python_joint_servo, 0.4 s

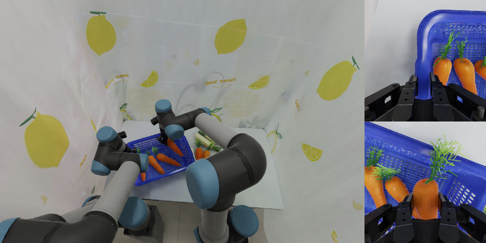R joints -152 -74 107 -117 -91 -16, 397 124 113, -9 -7 -99, 69 -73 -2, 35. L joints -180 -110 147 -130 -97 -24, 278 331 100, 5 -12 -99, 40 -91 14, 17. Camera -132 32 1089, 57 2 -82, 7 -100 2
right.servo_j([-2.654, -1.291, 1.874, -2.040, -1.590, -0.272])
right.gripper.move(0.035)
left.servo_j([-3.147, -1.924, 2.574, -2.275, -1.696, -0.421])
left.gripper.move(0.017)

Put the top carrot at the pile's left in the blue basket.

right.servo_j([-2.659, -1.246, 1.930, -2.140, -1.590, -0.278])
right.gripper.move(0.000)
left.gripper.move(0.000)
